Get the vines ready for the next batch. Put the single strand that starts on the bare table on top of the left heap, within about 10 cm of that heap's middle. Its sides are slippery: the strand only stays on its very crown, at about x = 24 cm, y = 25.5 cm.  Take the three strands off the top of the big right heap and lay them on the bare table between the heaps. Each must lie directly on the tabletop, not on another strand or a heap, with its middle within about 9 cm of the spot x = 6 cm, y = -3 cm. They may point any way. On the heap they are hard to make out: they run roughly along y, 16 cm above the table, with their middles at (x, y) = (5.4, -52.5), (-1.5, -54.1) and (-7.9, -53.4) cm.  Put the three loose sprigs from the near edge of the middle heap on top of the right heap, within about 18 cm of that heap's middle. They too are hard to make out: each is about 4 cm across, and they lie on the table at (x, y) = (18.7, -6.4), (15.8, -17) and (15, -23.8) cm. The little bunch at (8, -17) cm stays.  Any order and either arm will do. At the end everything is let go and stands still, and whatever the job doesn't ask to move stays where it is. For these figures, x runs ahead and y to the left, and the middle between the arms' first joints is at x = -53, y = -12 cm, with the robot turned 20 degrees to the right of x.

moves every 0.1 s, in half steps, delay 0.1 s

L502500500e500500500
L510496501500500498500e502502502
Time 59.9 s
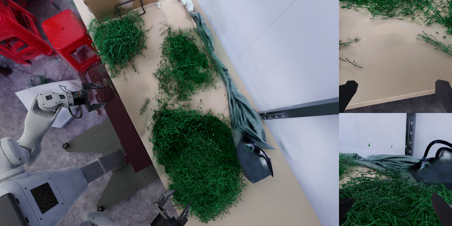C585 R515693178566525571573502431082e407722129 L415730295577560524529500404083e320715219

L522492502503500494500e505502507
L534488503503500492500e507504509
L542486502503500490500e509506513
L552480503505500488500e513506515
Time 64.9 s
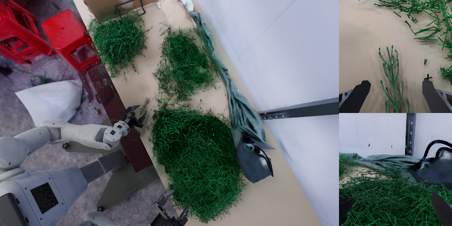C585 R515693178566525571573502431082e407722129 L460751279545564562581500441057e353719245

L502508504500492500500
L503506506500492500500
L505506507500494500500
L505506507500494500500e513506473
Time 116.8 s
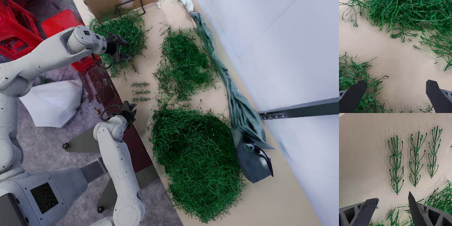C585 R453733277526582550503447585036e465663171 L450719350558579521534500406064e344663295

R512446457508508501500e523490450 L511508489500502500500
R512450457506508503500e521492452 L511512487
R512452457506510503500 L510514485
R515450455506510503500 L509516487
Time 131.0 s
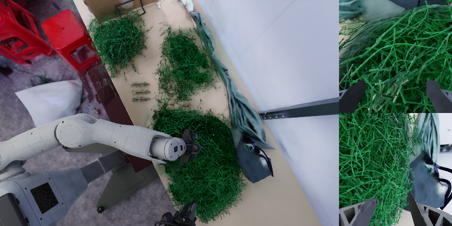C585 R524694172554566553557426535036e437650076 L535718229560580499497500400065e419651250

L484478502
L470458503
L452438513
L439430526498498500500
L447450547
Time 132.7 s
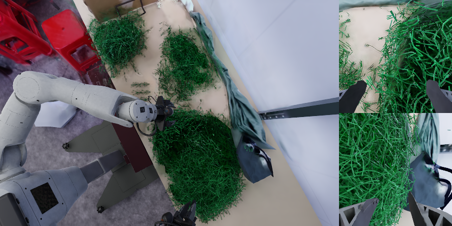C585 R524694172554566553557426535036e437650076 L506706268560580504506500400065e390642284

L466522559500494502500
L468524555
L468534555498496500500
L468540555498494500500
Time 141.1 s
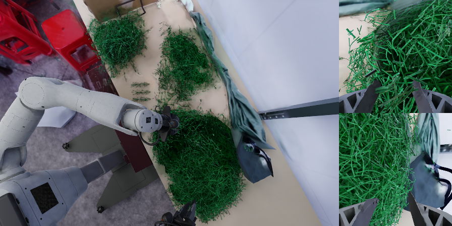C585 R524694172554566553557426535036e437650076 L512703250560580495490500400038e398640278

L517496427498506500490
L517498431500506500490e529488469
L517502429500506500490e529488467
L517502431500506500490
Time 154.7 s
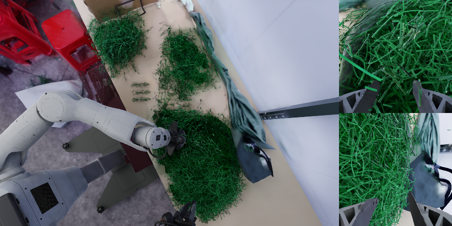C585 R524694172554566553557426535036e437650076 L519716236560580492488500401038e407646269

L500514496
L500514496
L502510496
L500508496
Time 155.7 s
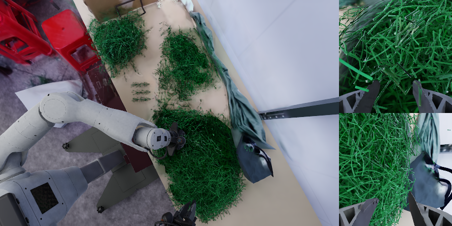C585 R524694172554566553557426535036e437650076 L519718235560580492488500401038e408647269

L500500500500500500528
L500498500500500500528
L500498500500500500523
L500498500500500500505
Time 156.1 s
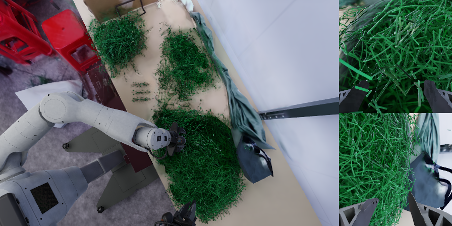C585 R524694172554566553557426535036e437650076 L519718235560580492488500401062e408647269

hold
hold
L488484501
L478470502
L469450507
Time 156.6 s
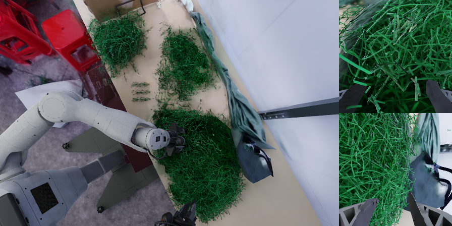C585 R524694172554566553557426535036e437650076 L518717235559580492487500401065e407646270

L461440508
L459434510
L457434510
L475458506
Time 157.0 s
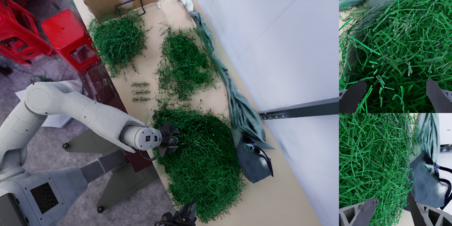C585 R524694172554566553557426535036e437650076 L508704236559580492488499401065e400640276

L496482504
hold
hold
hold
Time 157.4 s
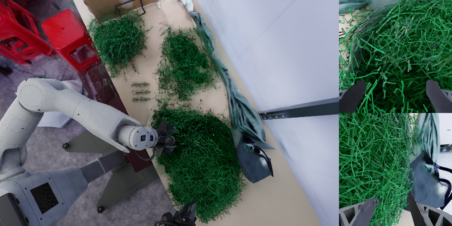C585 R524694172554566553557426535036e437650076 L508702237560580492488500401065e398638277

hold
hold
hold
hold
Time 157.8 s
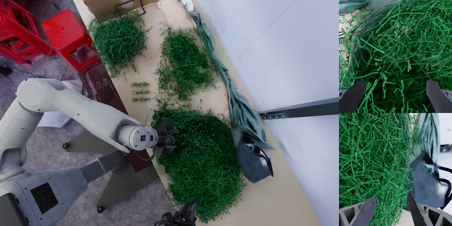C585 R524694172554566553557426535036e437650076 L508702237560580492488500401065e398638277

hold
hold
hold
hold
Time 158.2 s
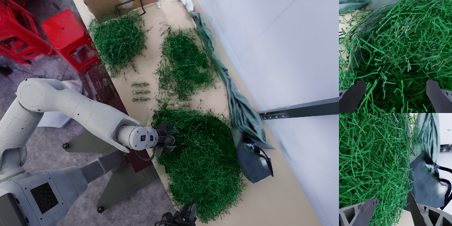C585 R524694172554566553557426535036e437650076 L508702237560580492488500401065e398638277

hold
hold
hold
hold
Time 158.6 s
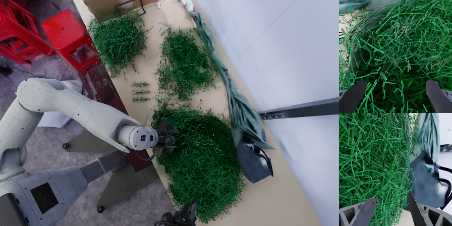C585 R524694172554566553557426535036e437650076 L508702237560580492488500401065e398638277

done
